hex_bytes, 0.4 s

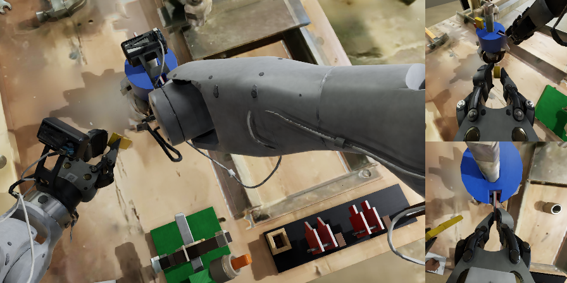R -78 688 316, -23 87 44, 89 0 45, 5. L -179 666 222, 43 38 82, 88 0 -47, 12. Camera 798, 0 95 32, 100 0 0

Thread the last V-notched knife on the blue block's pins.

8027BE8057E280780AFFF800800800800800800FFF
